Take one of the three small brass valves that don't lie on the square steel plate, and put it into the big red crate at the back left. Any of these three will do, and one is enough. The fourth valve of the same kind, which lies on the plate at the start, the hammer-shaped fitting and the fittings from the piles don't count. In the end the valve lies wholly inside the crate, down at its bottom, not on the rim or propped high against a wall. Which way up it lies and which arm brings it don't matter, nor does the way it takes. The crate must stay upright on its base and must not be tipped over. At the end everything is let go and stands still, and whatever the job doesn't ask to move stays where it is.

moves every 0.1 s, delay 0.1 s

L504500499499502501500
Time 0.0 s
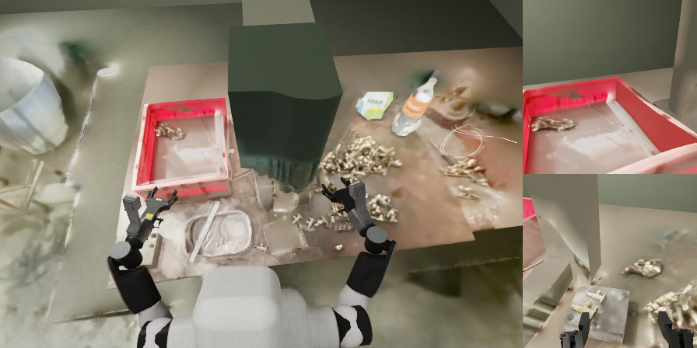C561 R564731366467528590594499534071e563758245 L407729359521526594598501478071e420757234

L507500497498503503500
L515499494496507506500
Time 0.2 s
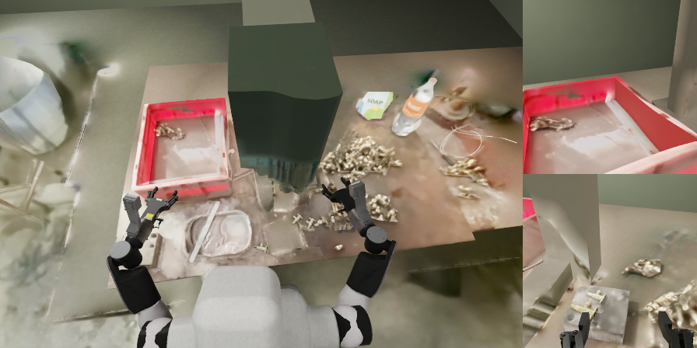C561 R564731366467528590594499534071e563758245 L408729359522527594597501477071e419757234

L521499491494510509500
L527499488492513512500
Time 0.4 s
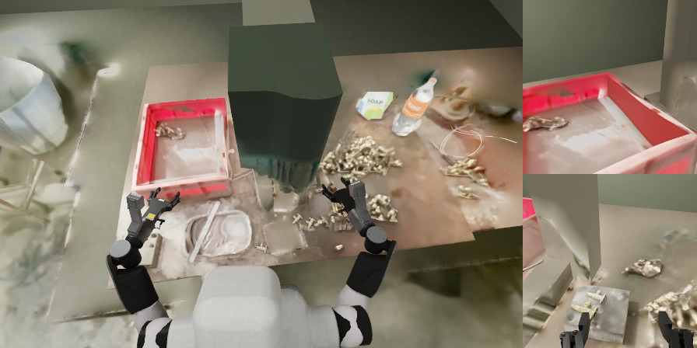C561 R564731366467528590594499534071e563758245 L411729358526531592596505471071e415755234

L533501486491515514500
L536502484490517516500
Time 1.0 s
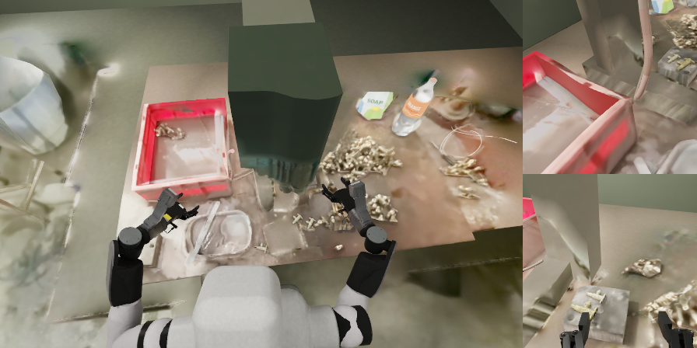C561 R564731366467528590594499534071e563758245 L433731348541558571576522439071e390741238

L538510484490518516500
L538512484491518516500
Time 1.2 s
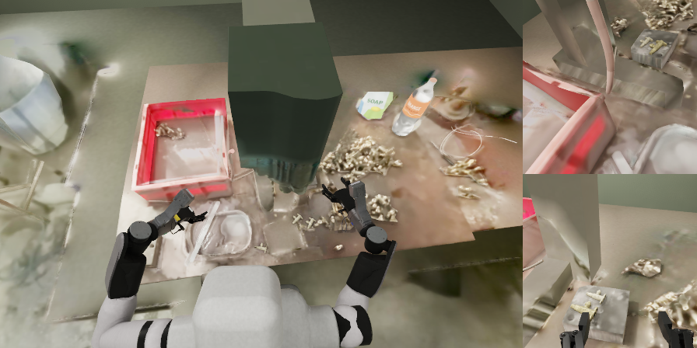C561 R564731366467528590594499534071e563758245 L441734344542568561565525428071e383734244

L538514483491518516500e476452541
L537516484491517516500e477440544
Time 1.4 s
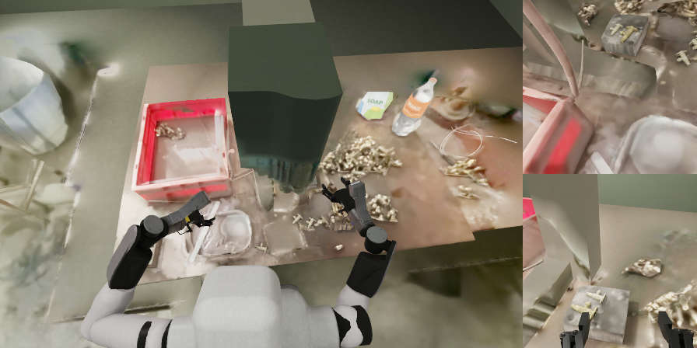C561 R564731366467528590594499534071e563758245 L449737340542576550552525418071e378725251

L532517487491516517500
L531521487491517519492
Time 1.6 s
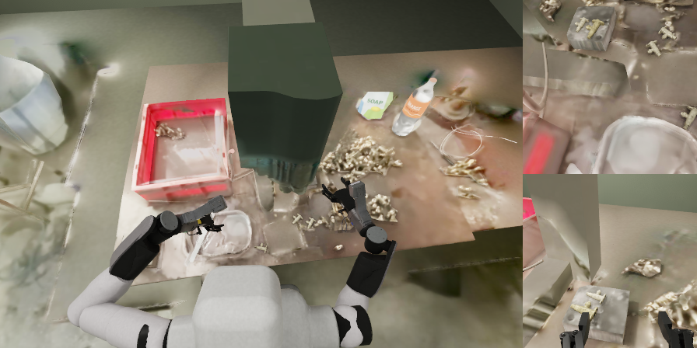C561 R564731366467528590594499534071e563758245 L457740336541582540539524411071e374714260

L534525485490518520492e513421567
L538530483489520522487e529426574
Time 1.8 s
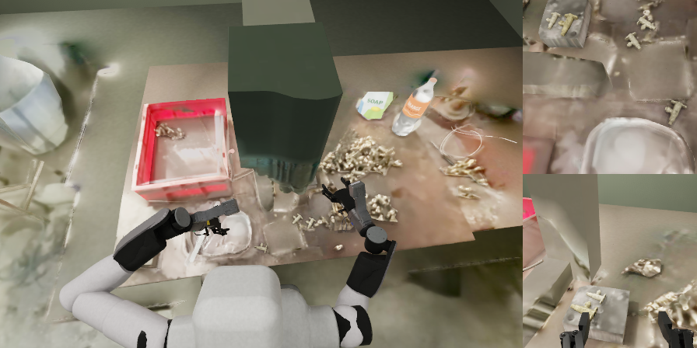C561 R564731366467528590594499534071e563758245 L464744333537587531528521406066e374703269

L538534483489521524491e545434576
L536535485490521523489e557449570
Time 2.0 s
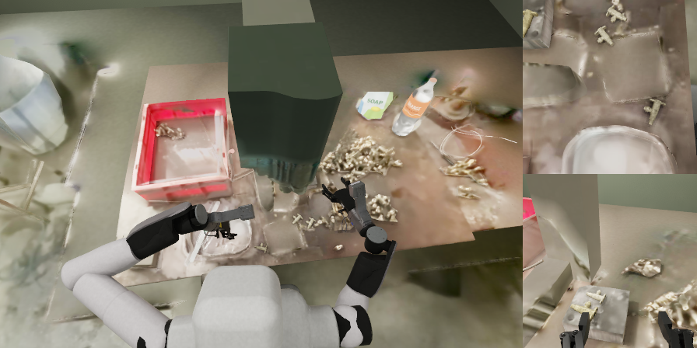C561 R564731366467528590594499534071e563758245 L472750329530594519513515402059e380692282

L533530489492518518493
L529526490493514513494
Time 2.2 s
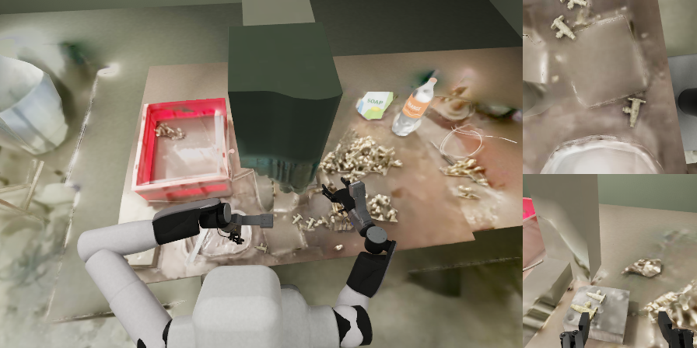C561 R564731366467528590594499534071e563758245 L479757325517598509497509400053e391683295

L526523490494512511500
L517516494496508507500
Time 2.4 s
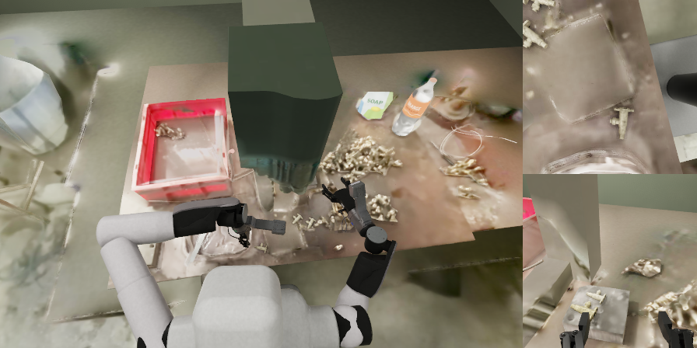C561 R564731366467528590594499534071e563758245 L485762323509600502487504401049e402680303

L511510497498505504500e525484510
L504505500499502502500e513486504
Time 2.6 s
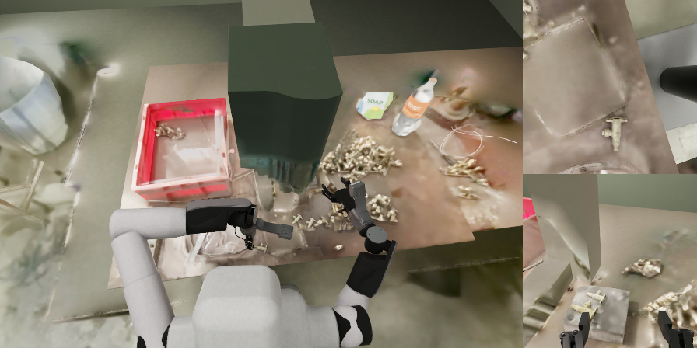C561 R564731366467528590594499534071e563758245 L488765321505600499482500402049e408678306

L500501503
L499500502
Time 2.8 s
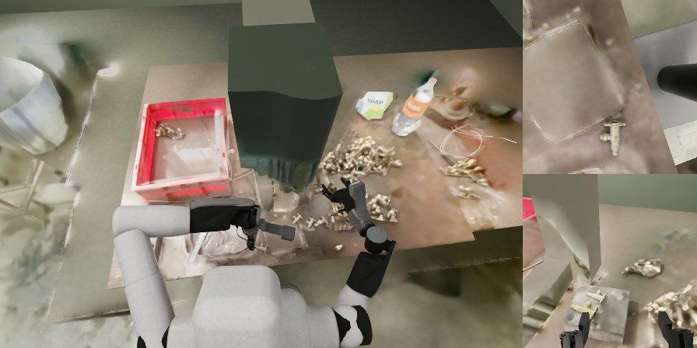C561 R564731366467528590594499534071e563758245 L489766321504600499480500402049e411676307

hold
hold
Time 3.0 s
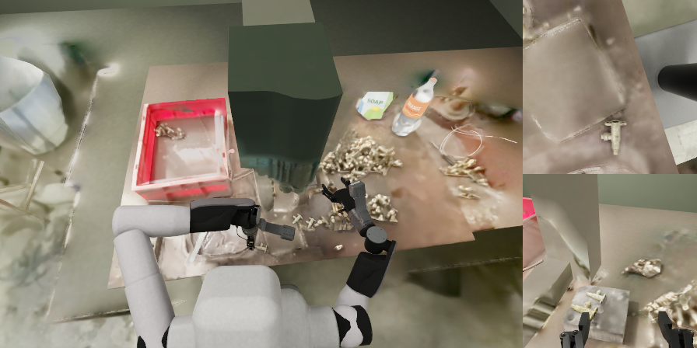C561 R564731366467528590594499534071e563758245 L489766321504600499480500402049e411676307

L507503499500501499500
L514506497500501498500
L516518495499501497500
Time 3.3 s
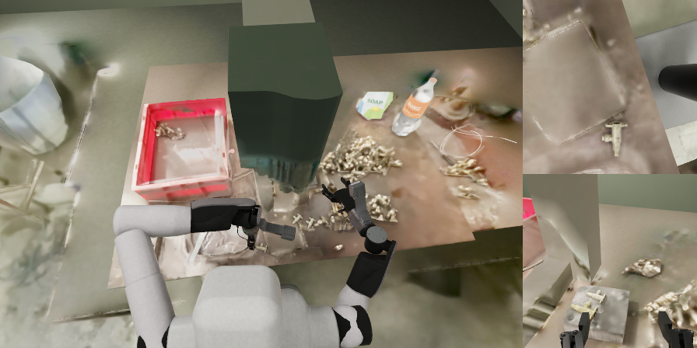C561 R564731366467528590594499534071e563758245 L490767321504600499480500402049e411677307

L513526495499501497500e508513505
L508522496e507505503
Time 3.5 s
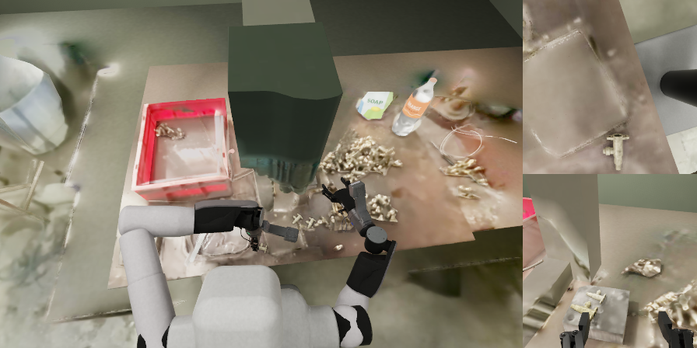C561 R564731366467528590594499534071e563758245 L493770321507600499479500402049e413679308

L502518498
L501517500
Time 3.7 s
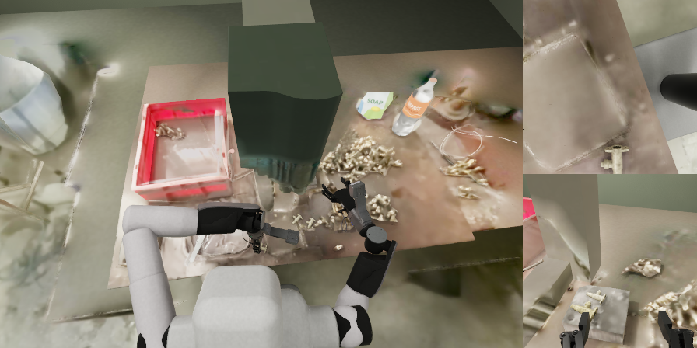C561 R564731366467528590594499534071e563758245 L495774320508600499479500402049e415681309

L501517498
L501514498e505498502
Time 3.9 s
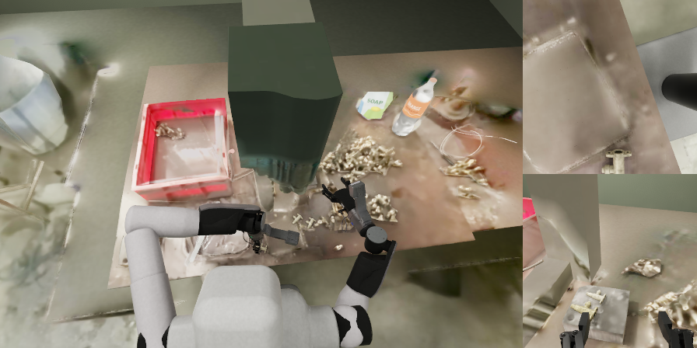C561 R564731366467528590594499534071e563758245 L495778320507600499479500402049e415682309

L501512498e506494502
L499507502
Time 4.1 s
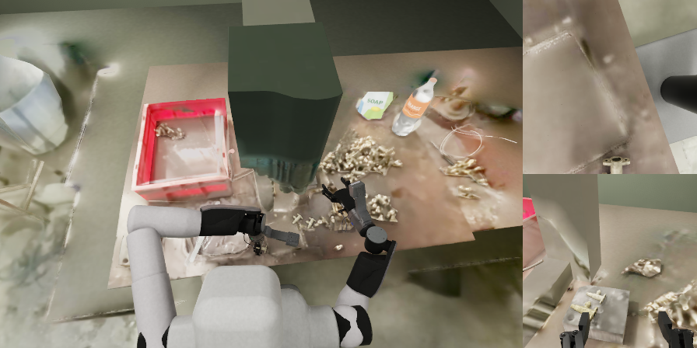C561 R564731366467528590594499534071e563758245 L495780319508600498479500402049e416683309

L499506502
L500506501
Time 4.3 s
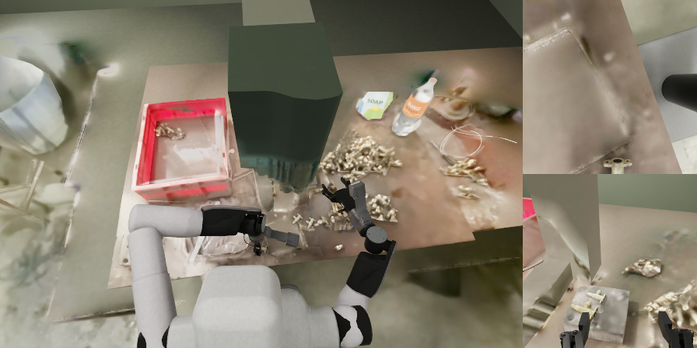C561 R564731366467528590594499534071e563758245 L495782320507600498479500402049e417682310

L500508499e504495501
L500509499e506493501
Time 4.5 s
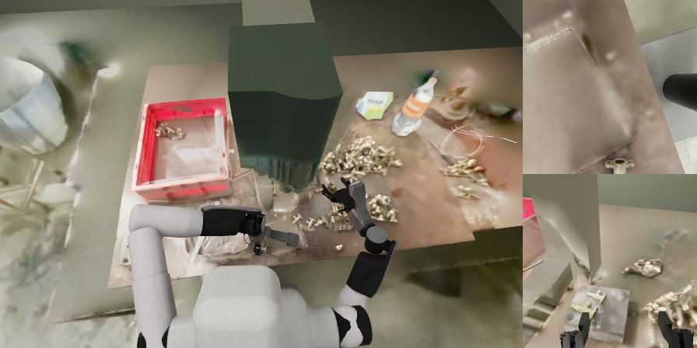C561 R564731366467528590594499534071e563758245 L495783320508600498479500402049e418682310

L499505502
L499501502500500500460
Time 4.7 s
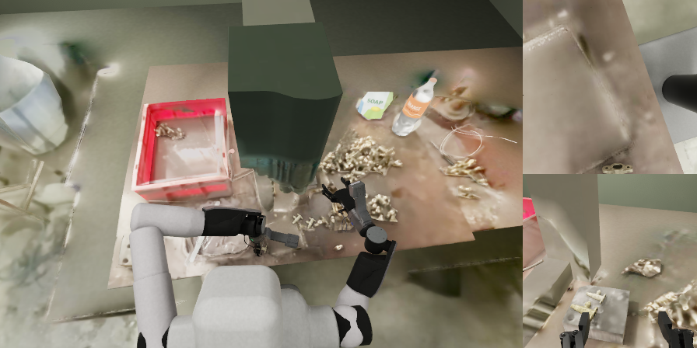C561 R564731366467528590594499534071e563758245 L495785319508600498479500402049e419681310

L500500501500500499460
L500500501500500499465
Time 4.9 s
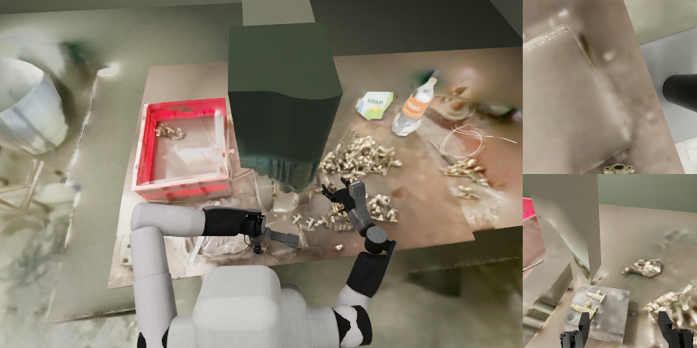C561 R564731366467528590594499534071e563758245 L495785320508600498479500402031e419681310

L499500501500500500475
L499500500500500500475
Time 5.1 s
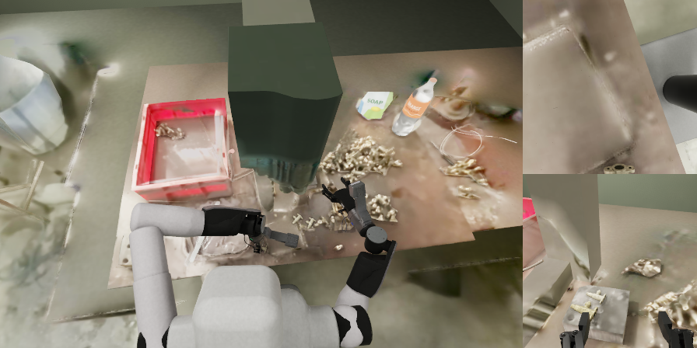C561 R564731366467528590594499534071e563758245 L495785320508600498478500402026e419681310

L499500500500500500475
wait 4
L500494500
L500488500
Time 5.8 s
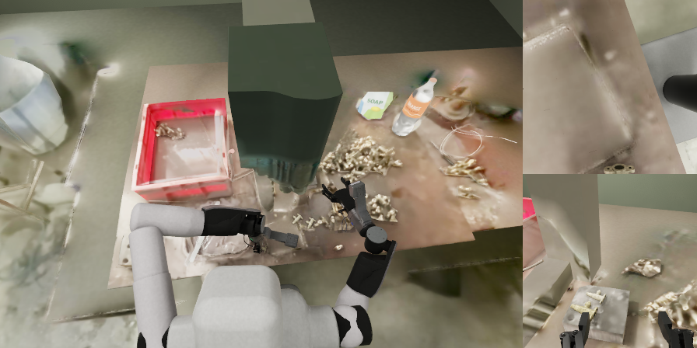C561 R564731366467528590594499534071e563758245 L495784320508600498478500402026e419680310

L499475501
L498465501
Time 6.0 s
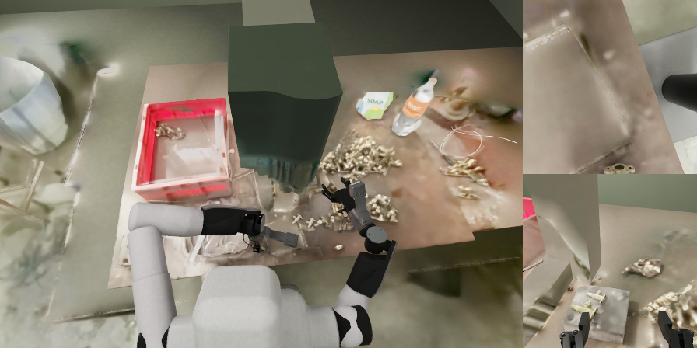C561 R564731366467528590594499534071e563758245 L495782319508600498478499402026e418678310

L490454505501495495490e477467485
L483448507500491492490e462468476
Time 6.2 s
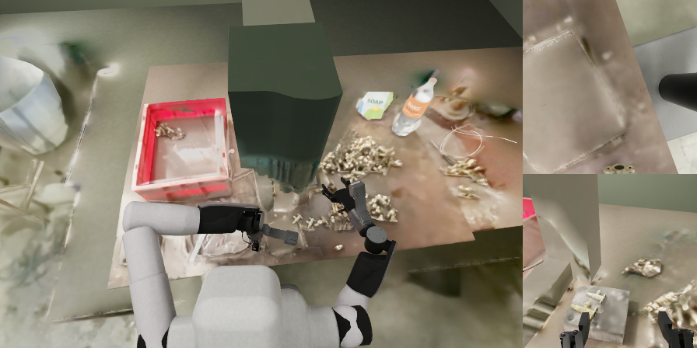C561 R564731366467528590594499534071e563758245 L494774319509600497480499402026e415673308

L469450515501489491490
L463455516500489489490
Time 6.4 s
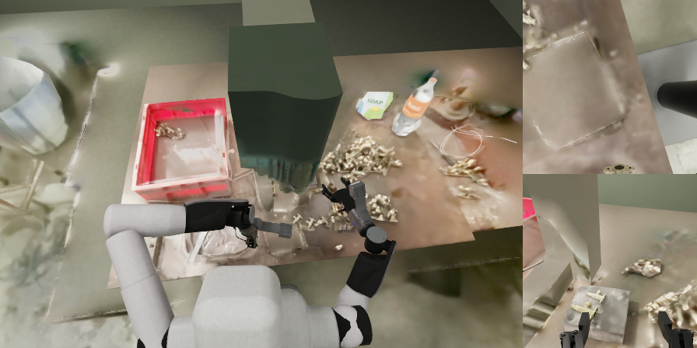C561 R564731366467528590594499534071e563758245 L489764321515599497486499401026e407667302

L456462521500488489490
L452468524501487490490
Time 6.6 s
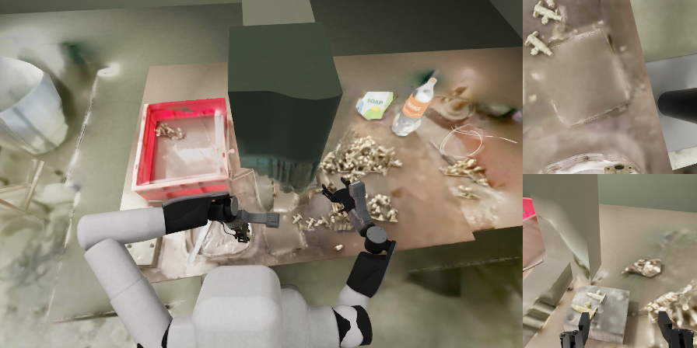C561 R564731366467528590594499534071e563758245 L481756324523597498494499400026e396665294

L451473526501487490490
L452476527501487490490
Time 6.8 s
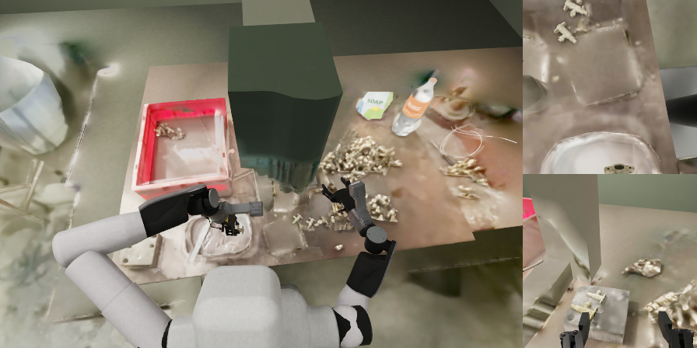C561 R564731366467528590594499534071e563758245 L471750329530595500503500400026e386664286

L451478532502486491490
L451479534502485491490e477516469
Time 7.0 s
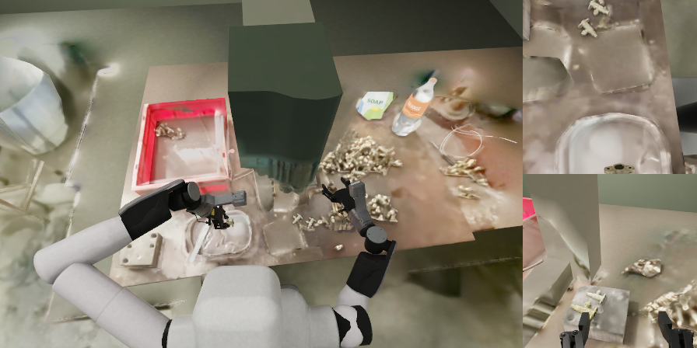C561 R564731366467528590594499534071e563758245 L462745335536593504511500401026e380666278

L453481537502485492490e484516478
L456484539502485493490
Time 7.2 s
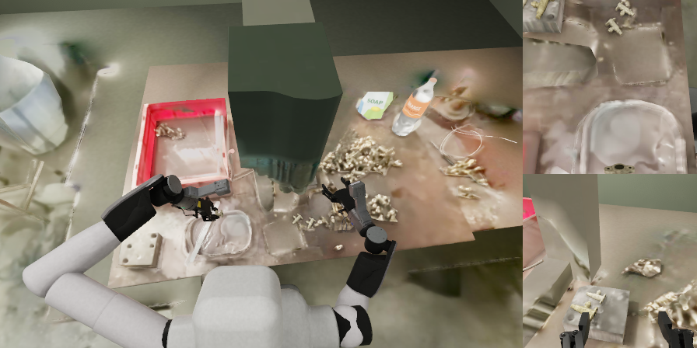C561 R564731366467528590594499534071e563758245 L452741342541591509521500402026e376668272

L458486543502485495490
L460487546502485496490
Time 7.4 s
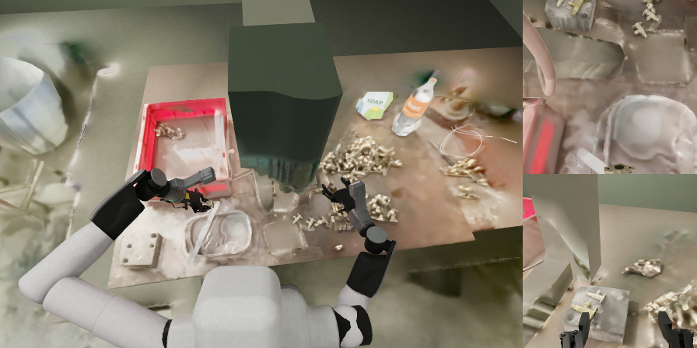C561 R564731366467528590594499534071e563758245 L443738350543589514531500405026e374670270

L465489550501484497490
L469492553501484498490
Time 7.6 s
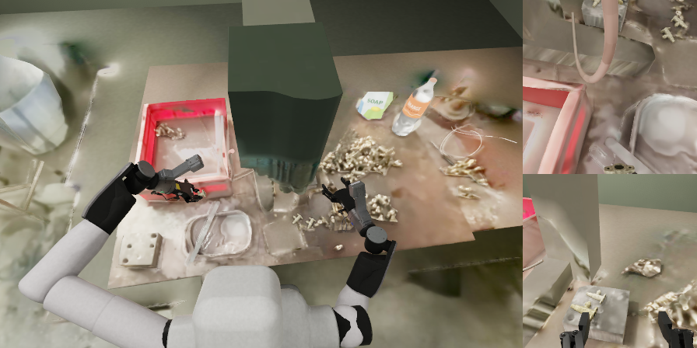C561 R564731366467528590594499534071e563758245 L436735360544588520542500409026e375670271

L473497555501485499490e513508528
L476501555500485500490e517510532
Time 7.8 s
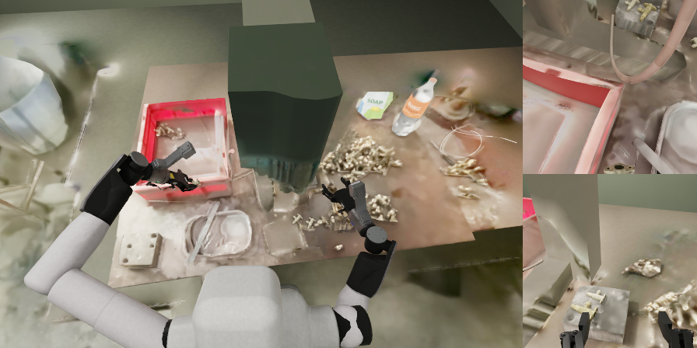C561 R564731366467528590594499534071e563758245 L429734371542587526552501414026e377670276

L483511555499484500490
L485517557499483501490
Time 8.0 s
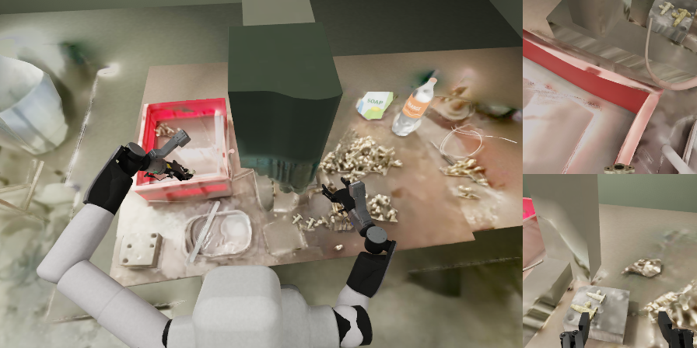C561 R564731366467528590594499534071e563758245 L425734382539587531561501421026e381672282

L488530551498483501490
L491538547498482501490
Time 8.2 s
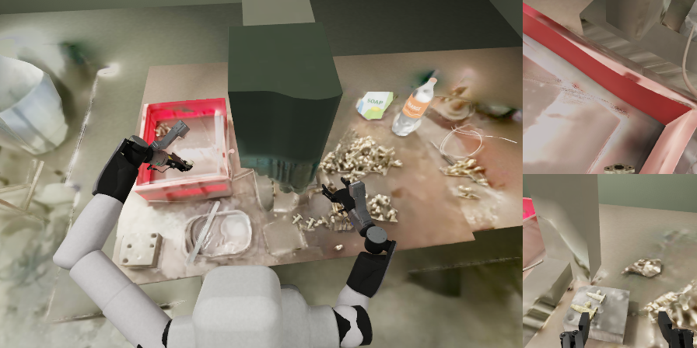C561 R564731366467528590594499534071e563758245 L421738393534587535570501429026e387674290

L495547536498483500490
L499549528499485500490e524536522
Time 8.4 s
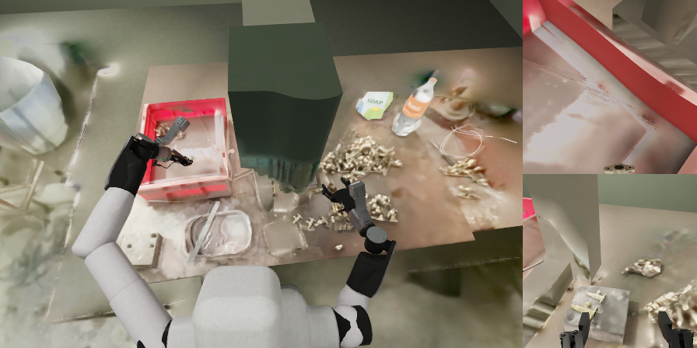C561 R564731366467528590594499534071e563758245 L419745403529588538579501439026e393679296

L501546518498487500490e519534515
L506540512498488498490
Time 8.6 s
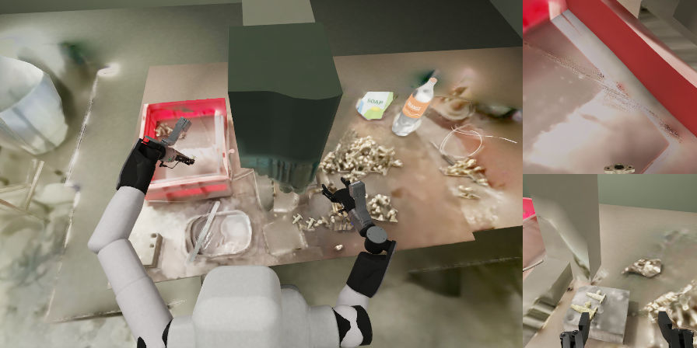C561 R564731366467528590594499534071e563758245 L418755408523588541585502448026e397685300

L505531508499493499490
L504526505
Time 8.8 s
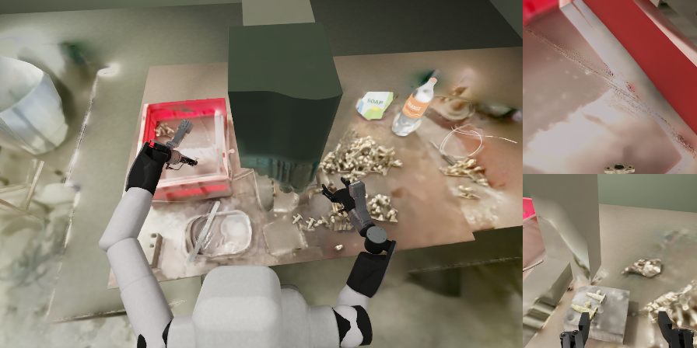C561 R564731366467528590594499534071e563758245 L419762410521588542589501454026e400690302

L503519505
L502516503
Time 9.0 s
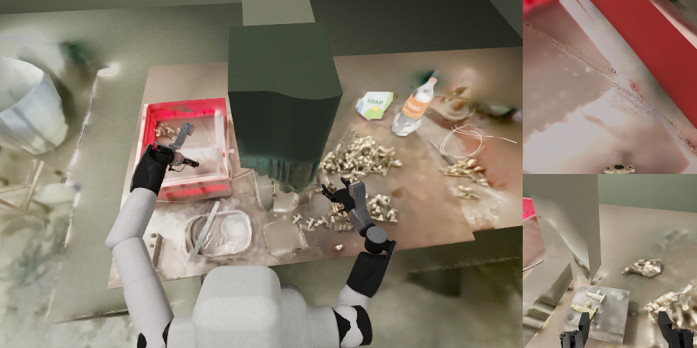C561 R564731366467528590594499534071e563758245 L419766411521588542589501455026e403692303

L502512501
L502510501
